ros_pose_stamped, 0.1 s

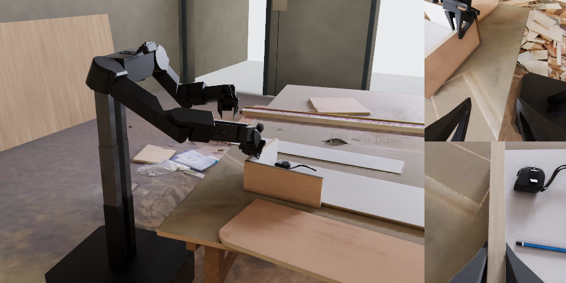R 562 64 113, 10 58 -81, 98 -19 -2, 17. L 365 264 217, 25 -78 -57, -95 -31 1, 54. Camera 982 -1669 829, -32 88 -34, 94 34 0
right_pose: {position: {x: 0.5621, y: 0.0638, z: 0.1134}, orientation: {x: -0.736, y: -0.602, z: -0.233, w: 0.203}}
right_gripper: {position: 0.0168}
left_pose: {position: {x: 0.3649, y: 0.2643, z: 0.2168}, orientation: {x: 0.716, y: -0.520, z: 0.374, w: 0.276}}
left_gripper: {position: 0.0541}

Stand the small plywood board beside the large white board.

right_pose: {position: {x: 0.5670, y: 0.0642, z: 0.1087}, orientation: {x: -0.734, y: -0.608, z: -0.229, w: 0.199}}
right_gripper: {position: 0.0000}
left_gripper: {position: 0.0552}
